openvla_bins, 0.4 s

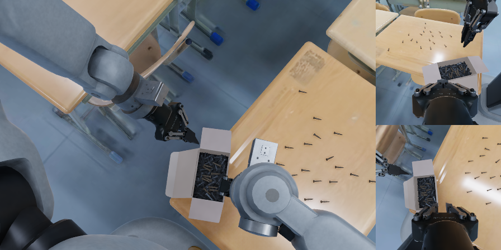R 105 142 913, -2 14 99, 97 25 -1, 20. L 20 40 969, 59 47 66, -38 88 -28, 0. Camera 1029, 0 -30 -95

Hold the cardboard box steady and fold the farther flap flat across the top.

118 123 151 123 133 111 50 120 120 149 108 174 111 0
